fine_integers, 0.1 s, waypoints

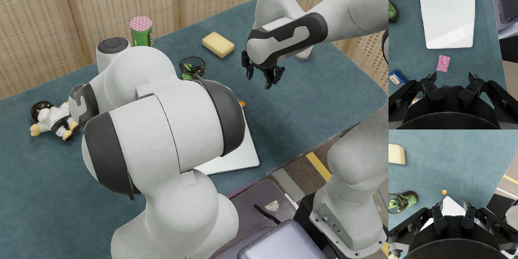R 407 -200 165, 1 0 -100, -90 -44 -1, 56. L 402 222 157, 1 0 -100, -96 28 -1, 85. Camera -293 346 1121, 52 -24 -82, -42 -91 0
40732,-20042,16548,-26592,16614,-61,5613,40235,22196,15675,-18767,25090,-25,8500

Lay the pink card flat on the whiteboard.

44844,-18580,8909,-28331,13655,56,5600,44144,20895,8224,-16915,26441,97,8500
